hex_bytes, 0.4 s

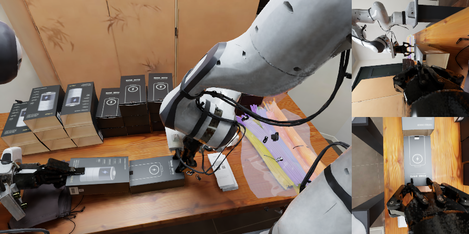R 7 654 433, -37 93 -6, -18 -1 98, 50. L -291 611 374, 97 15 19, -14 99 -3, 4. Camera 720, 0 70 71, 100 0 0

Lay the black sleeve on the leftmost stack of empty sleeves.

8008008008008008006E880479676282F7FA7F8C99
